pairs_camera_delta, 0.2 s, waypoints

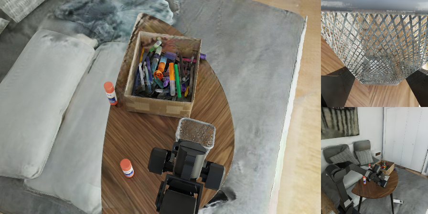R 76 138 772, 18 -24 96, 96 25 -12, 74. Camera 811, 0 -43 -90

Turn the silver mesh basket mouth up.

position x=+0 y=+12 z=+21 rotation rx=+26.3 ry=+6.2 rz=-3.3 grip=-7
